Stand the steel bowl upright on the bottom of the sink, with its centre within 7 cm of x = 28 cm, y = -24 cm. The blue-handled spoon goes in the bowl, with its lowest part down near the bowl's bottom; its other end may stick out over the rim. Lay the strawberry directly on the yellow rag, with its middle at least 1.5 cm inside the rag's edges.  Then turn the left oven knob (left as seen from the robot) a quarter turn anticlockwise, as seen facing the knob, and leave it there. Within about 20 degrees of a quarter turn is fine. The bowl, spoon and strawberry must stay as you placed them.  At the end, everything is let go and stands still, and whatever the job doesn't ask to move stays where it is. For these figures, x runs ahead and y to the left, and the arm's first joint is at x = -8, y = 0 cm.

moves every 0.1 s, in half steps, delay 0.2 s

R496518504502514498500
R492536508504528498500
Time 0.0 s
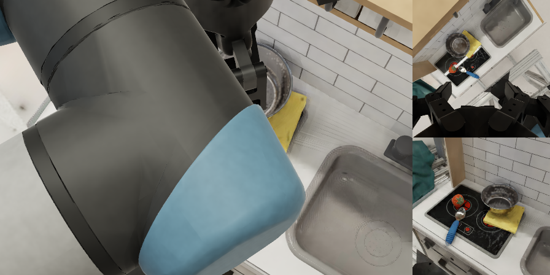C569 R501633321503600501527500404085

R483568515508556496489
R475596521512578495489
R470624533514600495481
R468644543518614493481
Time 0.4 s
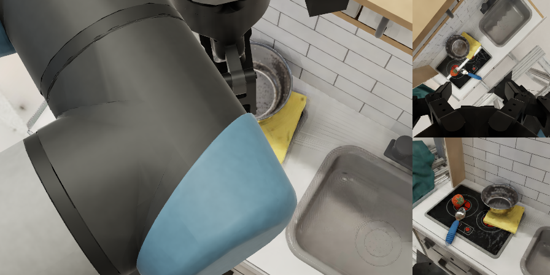C569 R500638322505600503513502401085

R469660555518624493481
R471668565520630493483
R474674577520632493481
R478678587520634493483
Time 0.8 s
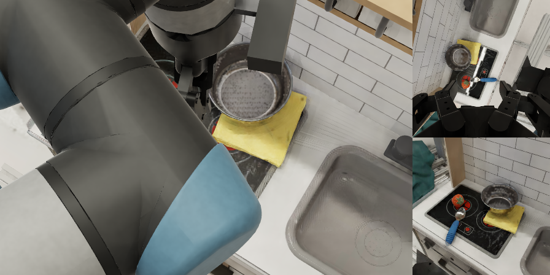C569 R497655328511599507465510407066

R481682595520634491482
R483684601520636491484
R489684594518622493486
R494684586516608493488
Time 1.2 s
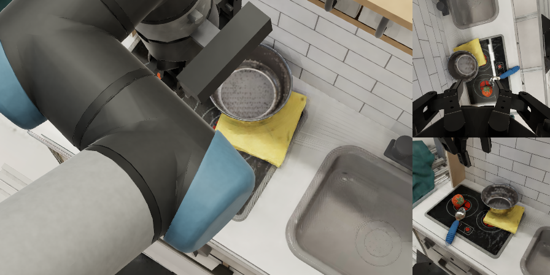C569 R495675339518598507423518439048

R501662562512578495494
R504636540508552496495
R503594520504530498500
R502560508502514500500
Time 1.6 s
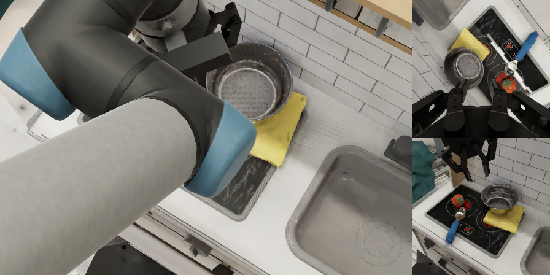C569 R496695349523597505406524477036

R500534502500506500500
R498518498
R496510496
R496508496
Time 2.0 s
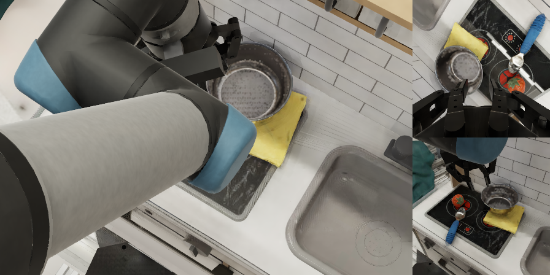C569 R496701350524597505405525483036

R496506496
R498504498
hold
hold
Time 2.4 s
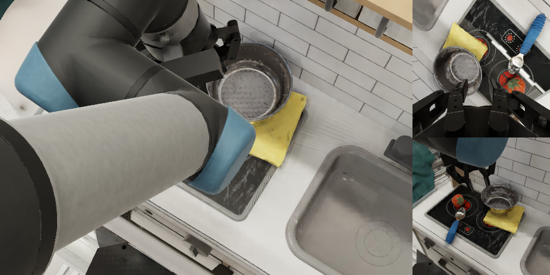C569 R496702350524597504405524483036

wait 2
R504520498
R508542496
R510558496
R514566497
R512562497
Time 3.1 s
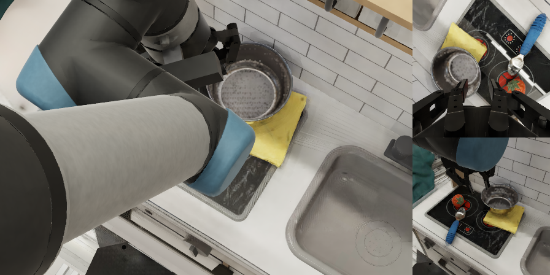C569 R496705350524597504405524482036

R512556499
R510540498500502500464
R508526498500502500464
R506512498500502500464
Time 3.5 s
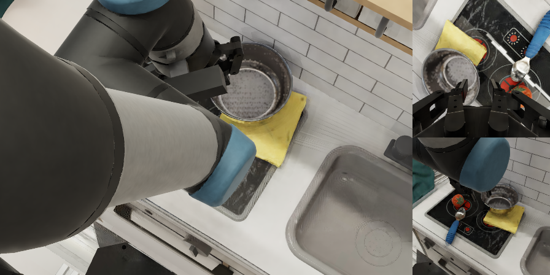C569 R497713349524597504405524482036

R504502500
R502494500500500500477
R502488500500500500493
R504472496500500500494
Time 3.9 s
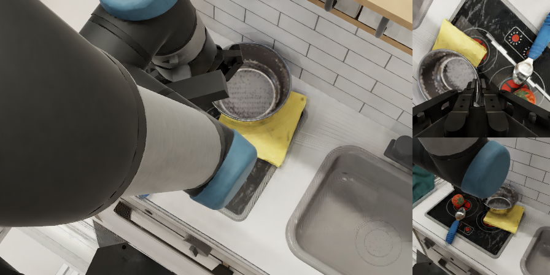C569 R498714349524597504405524483006

R506458494500500500494
R511454484
R515454477
R513464481
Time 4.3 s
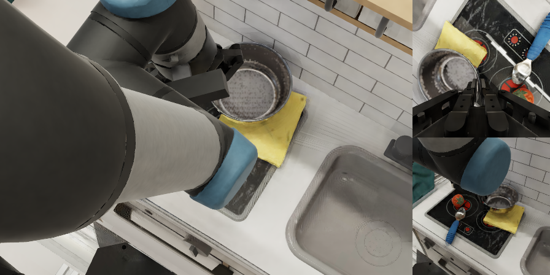C569 R498711348524597503404524483006

R509476484
R506486492
R504492496
R502494498
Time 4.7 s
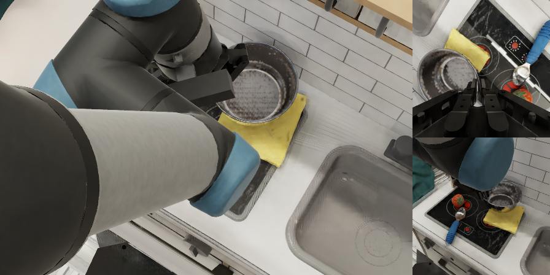C569 R499708346524597503405524483006

R502494500
R500496500
hold
hold
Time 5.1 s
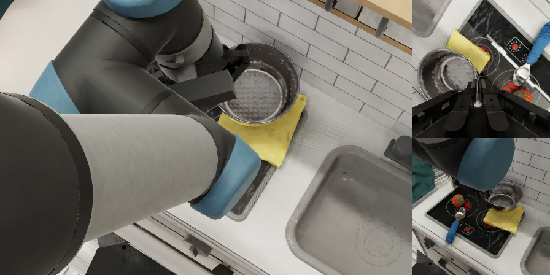C569 R500707346524597504405524483006

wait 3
R519502481500502500494
R538504462
R572508425500506500494
R599510399500510500494
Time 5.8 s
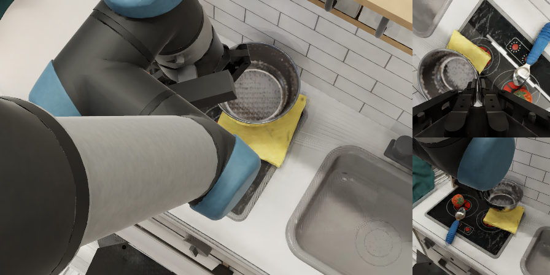C569 R501707345524597504404524483006

R622512374500512500494
R637512358500514500494
R645512349502514500494
R650512343502514500494
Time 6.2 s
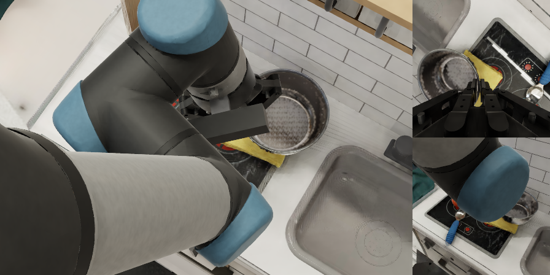C569 R513708332524597503404524487006

R641524351502512500494
R633536360500510500494
R605564389500508500494
R580588416
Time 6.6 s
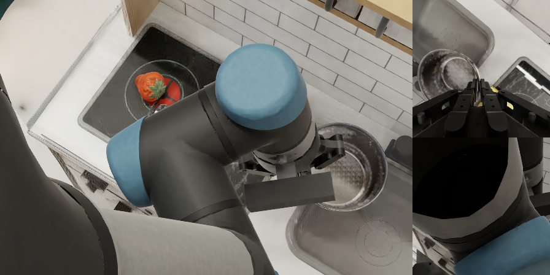C569 R531710314524597502403524492006

R555594445
R536592464
R521578479
R511564488
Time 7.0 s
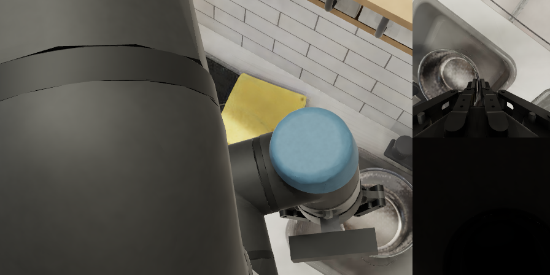C569 R540720305524597501403524495006

R506546494
R504530496
R502520498500500500520
R502512498500500500520
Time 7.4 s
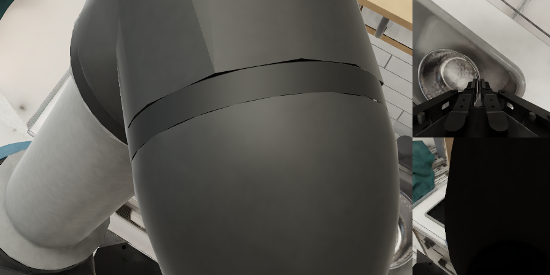C569 R541727303524597501403524495006

R502508500500500500520
R502504500500500500520
R502504500500500500511
hold
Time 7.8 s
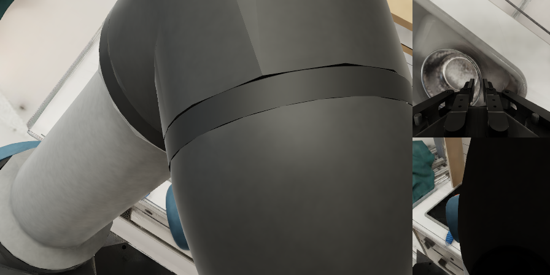C569 R541728303524597501403524495026

hold
hold
hold
hold
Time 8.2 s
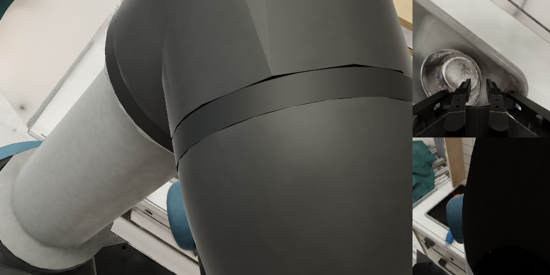C569 R541729303524597501403524495026

hold
R494472500
R486444499
R456408508500502502500
R427380515500504504500
R382384532500510510509
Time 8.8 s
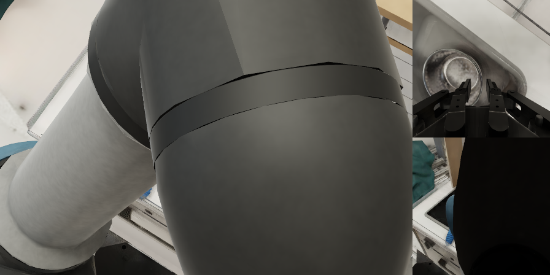C569 R541725303524597501403524495026

R346396547501514514509
R317418557501518520514
R299436564501520522514
R288458568501522524509
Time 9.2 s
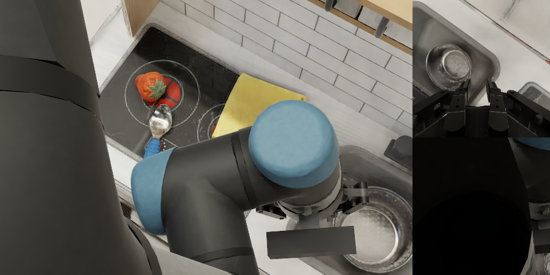C569 R527711308519598501402519499033

R282474568501522524507
R287490566501522524500
R293502564501520524500
R323508554499518520500
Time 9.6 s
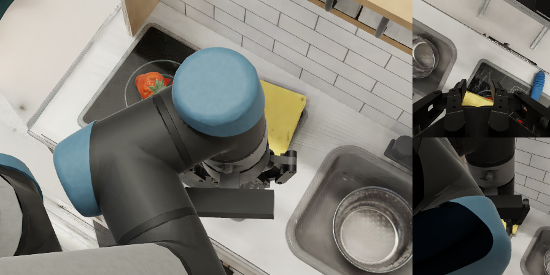C569 R502706317509600500401509508042

R354510543499514516500
R400508529500510510500
R437504517500506506500
R466502508
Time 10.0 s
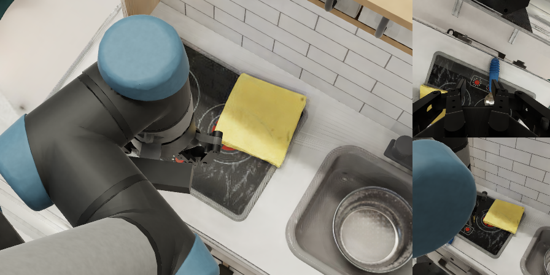C569 R482707323501600500401501515042

R482502503
R490500502
R494500500
hold
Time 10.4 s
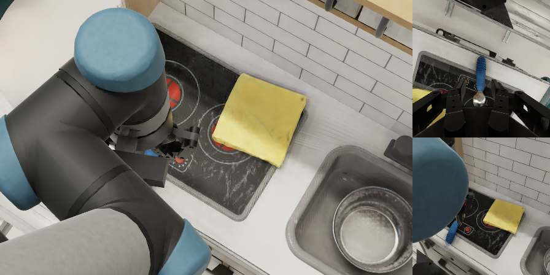C569 R478708324500600500401500517042

hold
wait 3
R500524500
R500548498500502500500
R498570498
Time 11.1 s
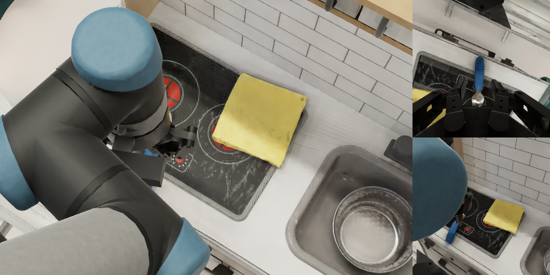C569 R477708324500600500401500517042

R498586498500504500500
R498580498
R498570498
R498550498
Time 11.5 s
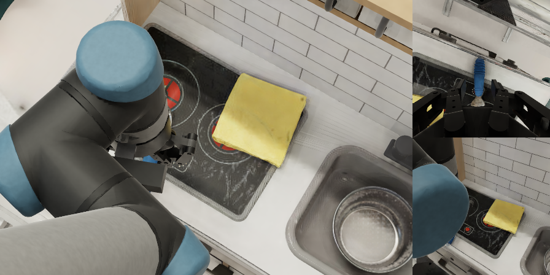C569 R477717324500600500402500518042

R498534498
R498520498
R500512498
R500506500500502500460
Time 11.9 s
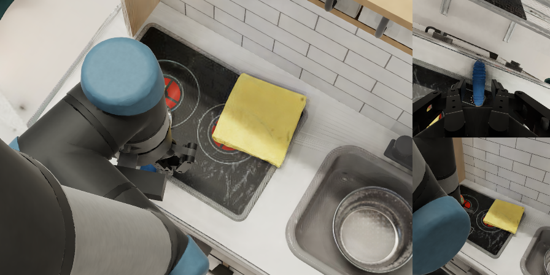C569 R477722324500600500402500518042

R500504500500502500460
R500502500500502500460
hold
R500500500500500500471
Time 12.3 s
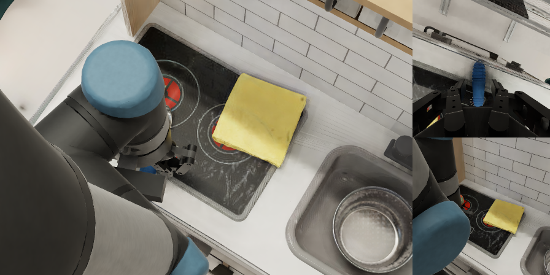C569 R477722324500600500402500519029

R498496498500500500479
R500496498500500500479
R500496498500500500479
hold
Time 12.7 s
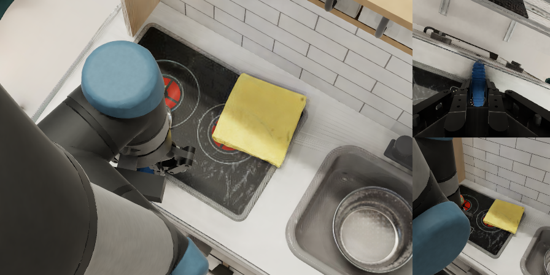C569 R477722324500600500402500519021

hold
hold
hold
R500470500
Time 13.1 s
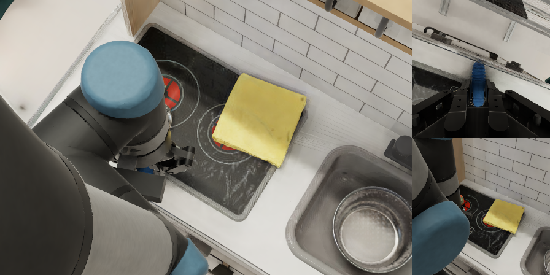C569 R477722324500600500402500519021

R502444500
R514428501
R528422501
R528440501
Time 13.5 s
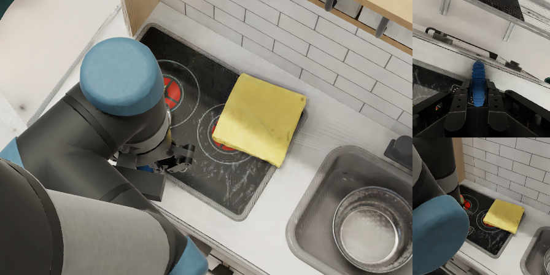C569 R477718324500600500402500519021

R524460501
R516476503
R510488502
R506494504
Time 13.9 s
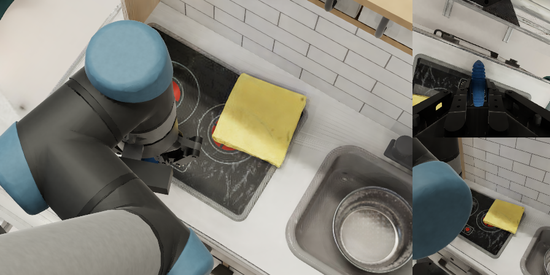C569 R480712323500600500402500519021

R506496504
R504498504
R504498502
hold
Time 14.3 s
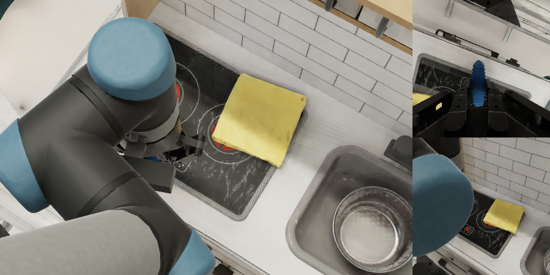C569 R480711324500600500402500519021

hold
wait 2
R526502493504512498490
R553502485506524494490
R599502473515544489490
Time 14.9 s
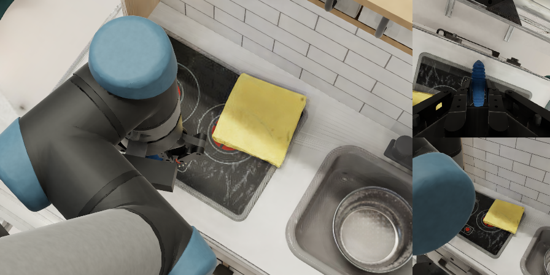C569 R481711324500600500402500520021

R638504461519562483490
R671504450525576479490
R693504443527586475490
R703504438529592473490
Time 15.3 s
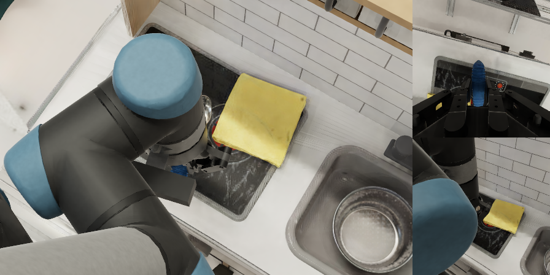C569 R494711321506600506408504538021

R709504436531596473490
R711506434531598473490
R713506434531598473490
R699520437529588475490
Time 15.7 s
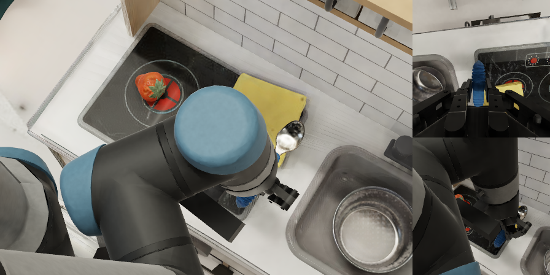C569 R519711314522597513430506571021

R683534443527578477490
R646564455519556483490
R612590465513538489490
R575596476508522494490
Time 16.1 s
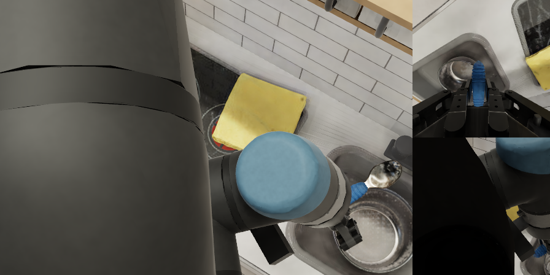C569 R543713307536592514460502592021

R549596484504512498490
R528582491502506500490
R514568495
R506548498
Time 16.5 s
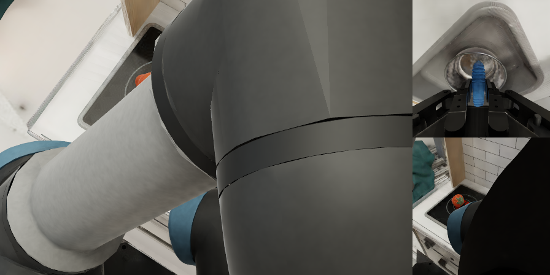C569 R553725304540591513468501595021

R502532500
R500520500502500500514
R498514500502500500514
R498508500502500500514
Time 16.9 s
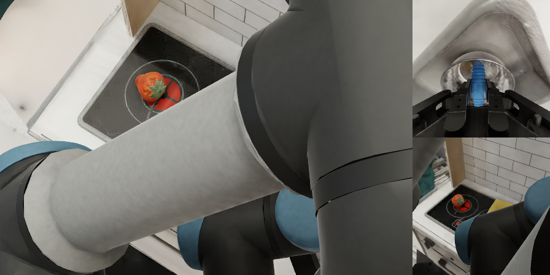C569 R554729304540591513469500595021

R498506500500500502514
R496504502500500502511
R496504502
R496502502
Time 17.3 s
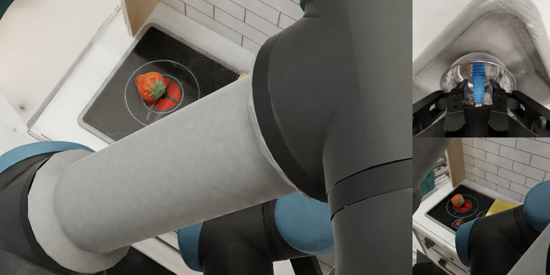C569 R554730304540591513469500595035

hold
hold
hold
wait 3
R496472498
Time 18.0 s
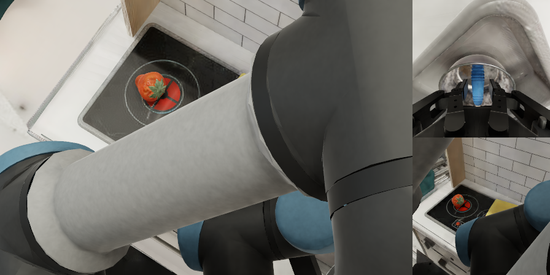C569 R553730304540591513469500595035

R492444496
R470404503502506502500
R449372512502510504500
R408378542505524512512
R373394568509536518512
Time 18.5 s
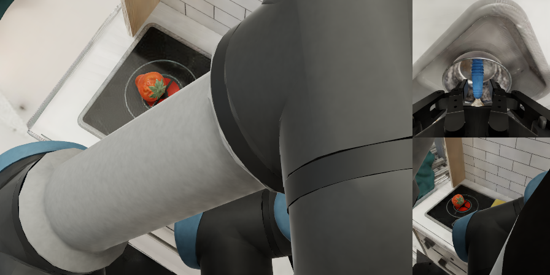C569 R552723304539591513470499595035

R343418593511546523520
R327436606513552527520
R316450613513556529516
R312458617513558529513
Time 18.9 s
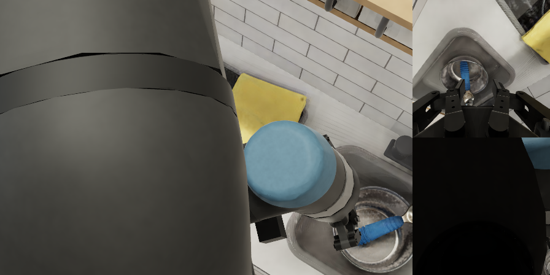C569 R536710313534593511485494599047

R310468619513560531510
R310476619513560531508
R310486621513560531500
R310494621513560531500
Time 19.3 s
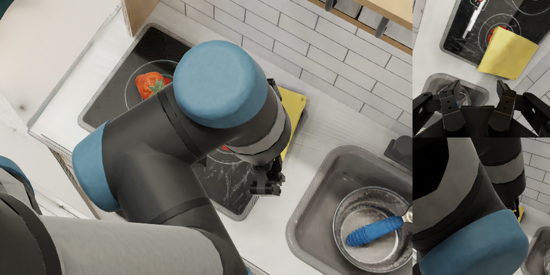C569 R514706328524597509510488599060

R316500619513558529500
R322504616513556529500
R349506599511548525500
R374506582509540520500
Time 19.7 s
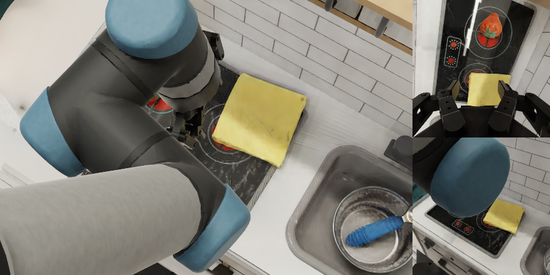C569 R492705342514598510536485592063

R413506556505526514500
R446504535504516510500
R471502519502508506500
R486502509
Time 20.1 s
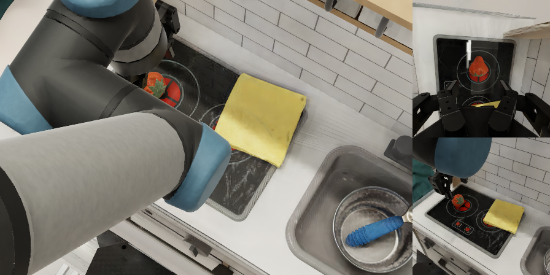C569 R477706351508599512550486585063

R494502506
R498502502
hold
hold
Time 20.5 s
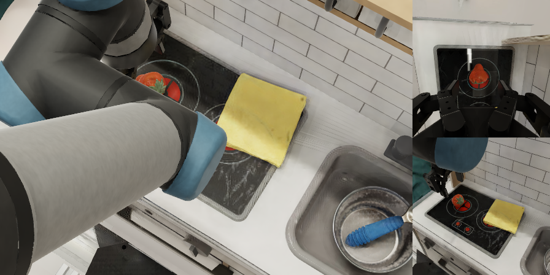C569 R476706352507599512552486584063

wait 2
R504518502
R506536502
R510558504
R512574505
R510574504
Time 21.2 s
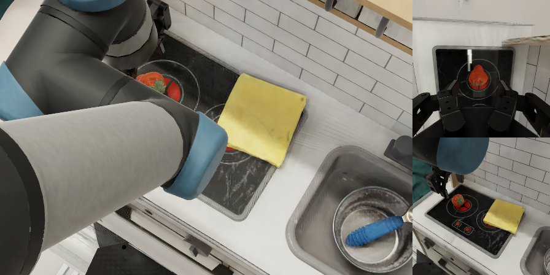C569 R476708353507599512552486584063

R508568502
R506558502
R504548500
R504534500500502500460
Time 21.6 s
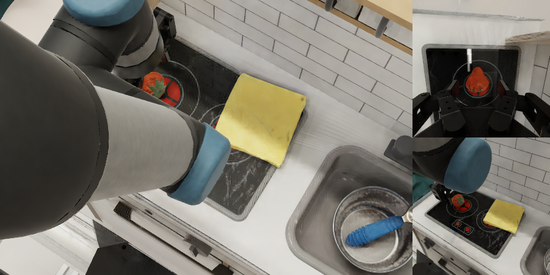C569 R477718354507599512552486584063

R502522498500502500460
R502510498500500500460
R500502498
R500494498500500500460
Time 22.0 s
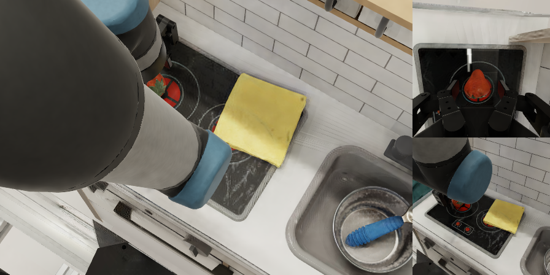C569 R478721354507599512552486584044

R500486496500500500463
R500466492500500500464
R503452488500500500464
R507448480500500500464
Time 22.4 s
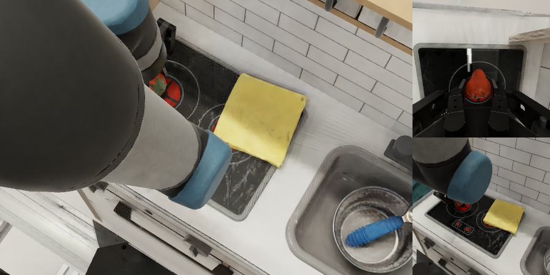C569 R478719354507599512552486584036

R511450473
R511464477
R509476480
R505486488
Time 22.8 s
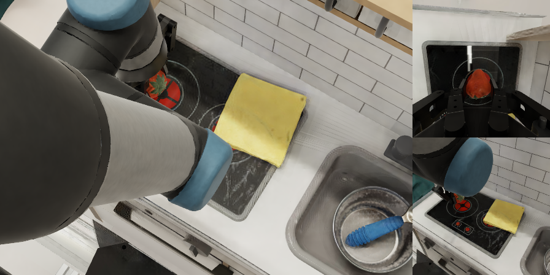C569 R479714351507599512552486584036

R502492492
R500496496
R500498496
hold
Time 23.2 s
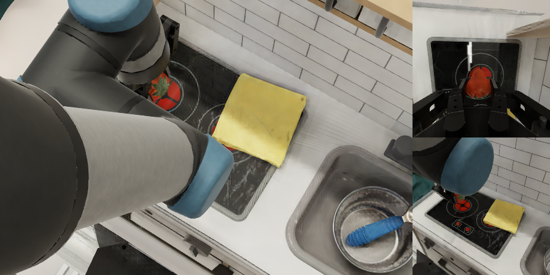C569 R479712350507599512552486584036

hold
hold
hold
hold
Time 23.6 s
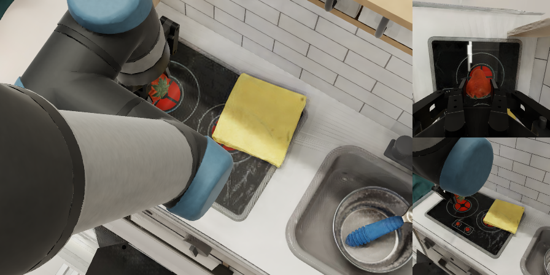C569 R479712350507599512552486584036

hold
R528498497502500498490
R555498491
R603498481506500494490
R643498473508500494490
R670498466510500492490
R684498463510500492490
R662512464508500494490
